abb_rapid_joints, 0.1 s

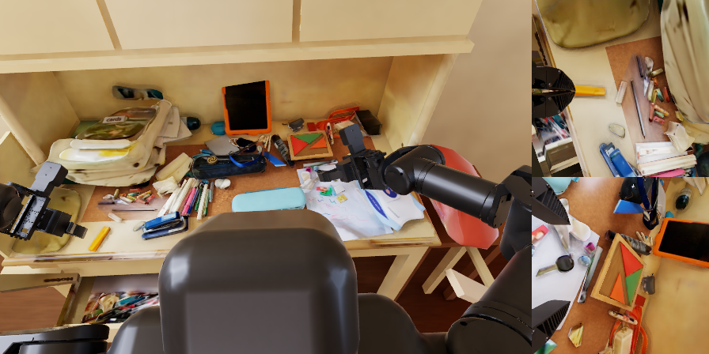R joints 98 -127 -84 -86 -85 23 -4, 648 -221 61, 68 36 -64, 48 -88 2, 94. L joints -20 74 -3 -106 55 86 -23, 433 480 83, 33 -11 -94, -31 -95 0, 0. Camera -65 -8 803, 68 -1 -74, -4 -100 -3
T_ROB_R: MoveAbsJ [98.2,-127.1,-83.6,-85.6,-85.5,22.9,-4.4], vmax, fine, tool0;
T_ROB_R: g_MoveTo 94.4;
T_ROB_L: MoveAbsJ [-20.2,74.0,-3.1,-105.7,55.1,85.8,-22.6], vmax, fine, tool0;
T_ROB_L: g_MoveTo 0.0;

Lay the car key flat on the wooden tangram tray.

T_ROB_R: MoveAbsJ [99.6,-127.8,-83.8,-84.0,-86.5,22.0,-4.1], vmax, fine, tool0;
T_ROB_R: g_MoveTo 94.2;
T_ROB_L: MoveAbsJ [-21.3,76.4,-5.5,-104.7,60.0,83.5,-19.5], vmax, fine, tool0;
